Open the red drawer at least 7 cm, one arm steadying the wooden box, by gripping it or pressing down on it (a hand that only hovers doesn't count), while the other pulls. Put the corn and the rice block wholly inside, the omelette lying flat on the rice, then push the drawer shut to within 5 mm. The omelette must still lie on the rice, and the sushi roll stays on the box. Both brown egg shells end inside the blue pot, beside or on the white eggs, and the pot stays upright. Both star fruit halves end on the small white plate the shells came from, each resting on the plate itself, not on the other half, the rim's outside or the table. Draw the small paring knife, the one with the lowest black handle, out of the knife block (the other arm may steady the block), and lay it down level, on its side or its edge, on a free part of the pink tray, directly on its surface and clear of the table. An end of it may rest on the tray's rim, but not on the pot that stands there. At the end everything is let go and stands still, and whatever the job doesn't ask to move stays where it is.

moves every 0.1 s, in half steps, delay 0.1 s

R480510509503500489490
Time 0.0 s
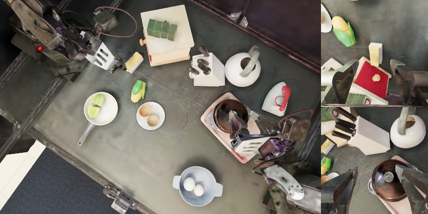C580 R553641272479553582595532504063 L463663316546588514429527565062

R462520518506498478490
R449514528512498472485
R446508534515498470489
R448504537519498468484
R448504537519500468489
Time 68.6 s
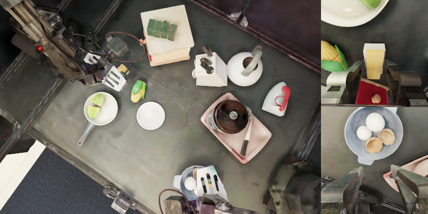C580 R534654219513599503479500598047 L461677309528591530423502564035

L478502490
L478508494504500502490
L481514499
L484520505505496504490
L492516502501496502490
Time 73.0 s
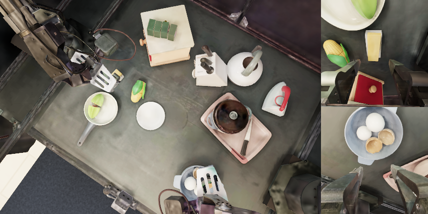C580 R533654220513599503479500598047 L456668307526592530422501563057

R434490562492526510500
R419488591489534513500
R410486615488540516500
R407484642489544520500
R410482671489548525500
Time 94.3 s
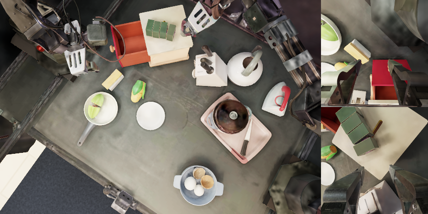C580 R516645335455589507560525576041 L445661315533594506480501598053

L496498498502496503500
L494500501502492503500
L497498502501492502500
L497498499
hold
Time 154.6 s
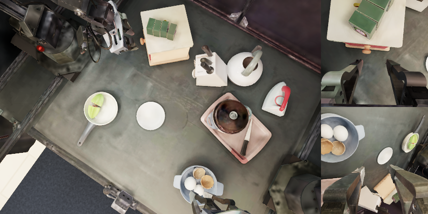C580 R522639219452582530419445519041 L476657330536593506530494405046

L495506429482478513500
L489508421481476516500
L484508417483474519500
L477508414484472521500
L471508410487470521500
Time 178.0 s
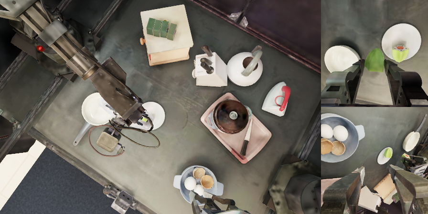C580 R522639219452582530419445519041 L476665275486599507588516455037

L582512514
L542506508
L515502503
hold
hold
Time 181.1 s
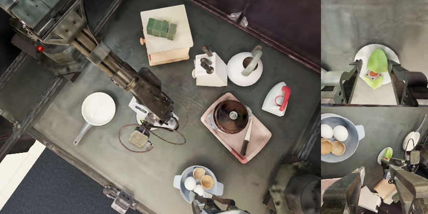C580 R522639219452582530419445519041 L490680277485599508588517455048

L502488499
L507480496498500497500
L507472496
L506468494
L507466496
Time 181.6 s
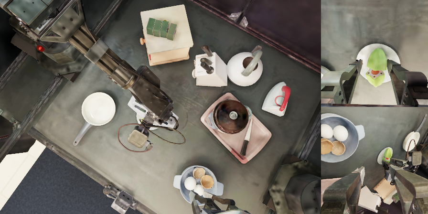C580 R522639219452582530419445519041 L490678277485599508588517455048

L508468493
L508466493
L509466492
L509464492
L509466492
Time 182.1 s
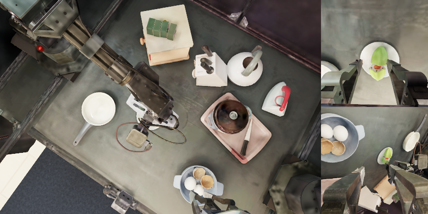C580 R522639219452582530419445519041 L489672277485599508588517455048

L506474494
L502482496500500500500
L502488496
L504492495
L508494493
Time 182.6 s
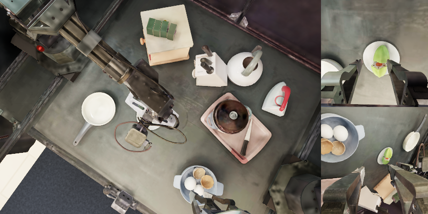C580 R522639219452582530419445519041 L489669278484598509587518455048

L509492492
L506496494
L502498496
hold
hold
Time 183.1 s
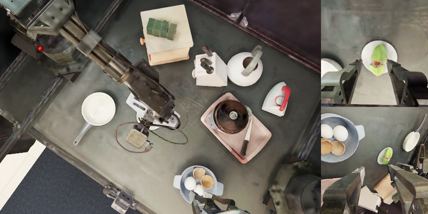C580 R522639219452582530419445519041 L490668277485599508588517455048

hold
L488492503
L457472509
L412448519
L376436530
L362442541
L376458545502502503500
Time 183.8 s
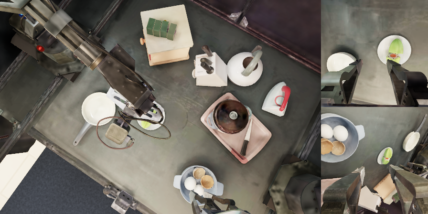C580 R522639219452582530419445519041 L476658280487599507588515455048

L409480539503500505500
L450498525503500505500
L478508513
L488512507505500504500
L491510505
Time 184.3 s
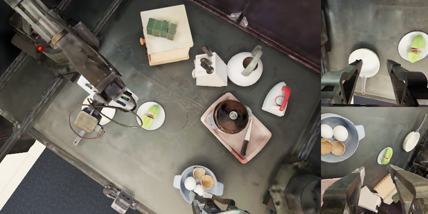C580 R522639219452582530419445519041 L463653285486599507588515455048

L490510506
L493510504
L497508502
L498506501
L498504501
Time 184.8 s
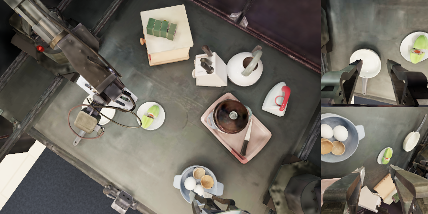C580 R522639219452582530419445519041 L462654286485599508588517456048

hold
hold
hold
hold
hold
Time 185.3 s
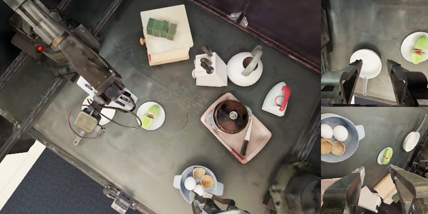C580 R522639219452582530419445519041 L462654286485598508588517456048

hold
hold
hold
hold
hold
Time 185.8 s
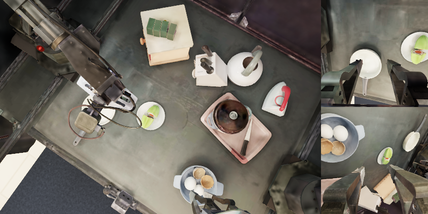C580 R522639219452582530419445519041 L462654286485598508588517456048

hold
hold
hold
hold
hold
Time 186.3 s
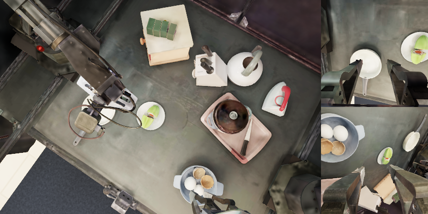C580 R522639219452582530419445519041 L462654286485598508588517456048

done
